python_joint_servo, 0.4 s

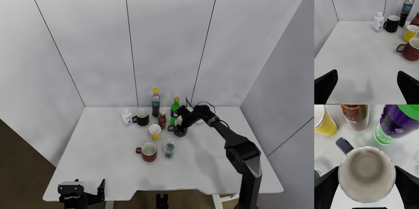R joints 19 115 -98 11 57 -32, 448 -117 104, 26 29 -92, 73 -68 -1, 88. L joints -2 1 -30 2 62 -1, 112 308 196, 86 -2 -52, -3 -100 0, 100. Camera -96 57 845, 70 -3 -71, -3 -100 1
right.servo_j([0.324, 2.013, -1.717, 0.196, 0.991, -0.566])
right.gripper.move(0.088)
left.servo_j([-0.041, 0.019, -0.519, 0.033, 1.090, -0.017])
left.gripper.move(0.100)

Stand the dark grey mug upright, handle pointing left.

right.servo_j([0.453, 1.969, -1.877, 0.135, 1.152, -0.400])
right.gripper.move(0.047)
